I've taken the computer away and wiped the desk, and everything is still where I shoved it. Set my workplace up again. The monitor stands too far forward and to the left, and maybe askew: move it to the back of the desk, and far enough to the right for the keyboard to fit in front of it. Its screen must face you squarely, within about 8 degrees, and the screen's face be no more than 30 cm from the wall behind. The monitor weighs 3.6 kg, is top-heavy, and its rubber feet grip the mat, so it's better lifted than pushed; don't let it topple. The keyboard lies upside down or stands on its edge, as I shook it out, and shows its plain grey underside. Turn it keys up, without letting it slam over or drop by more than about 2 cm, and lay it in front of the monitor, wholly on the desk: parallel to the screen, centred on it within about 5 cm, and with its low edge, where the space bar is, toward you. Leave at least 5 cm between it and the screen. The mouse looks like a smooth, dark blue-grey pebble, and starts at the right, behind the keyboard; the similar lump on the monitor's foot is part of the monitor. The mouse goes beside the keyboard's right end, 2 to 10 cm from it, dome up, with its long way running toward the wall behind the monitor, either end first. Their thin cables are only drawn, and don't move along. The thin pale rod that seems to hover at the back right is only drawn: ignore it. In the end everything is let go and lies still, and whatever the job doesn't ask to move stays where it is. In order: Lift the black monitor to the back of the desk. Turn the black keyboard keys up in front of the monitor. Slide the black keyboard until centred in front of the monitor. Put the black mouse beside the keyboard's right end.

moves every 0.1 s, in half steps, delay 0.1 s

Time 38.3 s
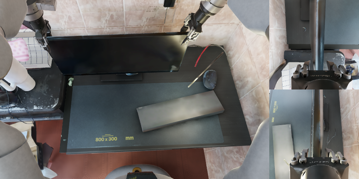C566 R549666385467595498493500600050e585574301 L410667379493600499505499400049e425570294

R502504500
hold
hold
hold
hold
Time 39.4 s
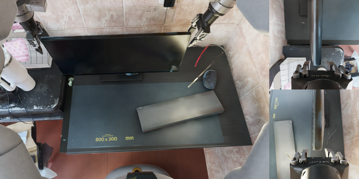C566 R559666383468595498494500600050e590573297 L399667375492600499505499400049e421568290

R529504420 L489506419
R518512405 L510516402498500496500
R522526415498496498500 L542532409498500494500
R530538436498494496500e518480465 L561544424499498492500
R541552459498494494492e509494487 L588556440497498490492e484488473
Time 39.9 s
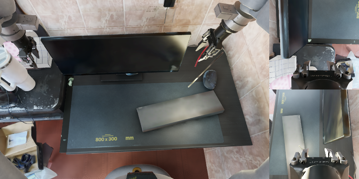C566 R567670365470595498492499600050e600566286 L403671356495600500507501400049e415558277

R550558475499496492492 L599562454499496488492e479500485
R551562481498496494489 L609564461501498486489
R551564483500496494493 L607560461501498486493
R553564483501496492490 L605560461501496486490
R551564481499496492493 L605562461499496486493
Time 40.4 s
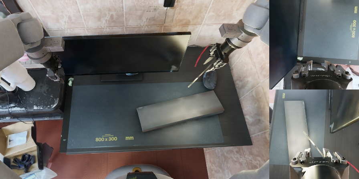C566 R581685361477597498488499599036e603568286 L428686348506600502512502401035e412558275

R551564483499496492491 L605564459499498488491e479524515
R551564483501496492494 L605562461501498488494e477530519
R551564483501496492491 L607562459501498486491
R551566481498496494494 L605562459501496486493
R551566481498496494491 L603562459499496488491
